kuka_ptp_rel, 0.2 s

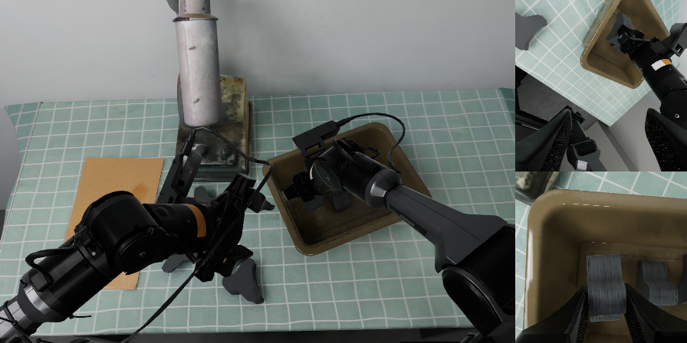R joints 33 103 -70 -4 44 12, 338 -85 100, 25 12 -96, 44 -90 0, 32. L joints -48 71 -72 -10 58 -104, 182 25 305, 27 -51 -82, 74 -43 51, 68. Camera -7 6 853, 45 2 -89, -2 -100 -3

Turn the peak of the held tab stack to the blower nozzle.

R: PTP_REL {A1 0.03, A2 -0.84, A3 -2.72, A4 0.13, A5 3.54, A6 -0.22}
R: GRIP(28.5)
L: GRIP(68.3)
